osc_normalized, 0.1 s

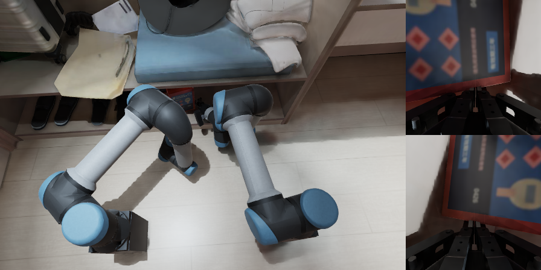R 692 -1 56, 78 45 -43, 37 21 90, 1. L 656 151 55, 90 11 -43, -43 -4 -90, 1. Camera -108 -2 1175, 46 -2 -89, -6 -100 -1

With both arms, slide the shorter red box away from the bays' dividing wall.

[-0.019, -0.038, -0.001, -0.002, 0.000, -0.019, 0.99, -0.008, -0.037, 0.000, -0.003, -0.006, -0.017, 1.00]
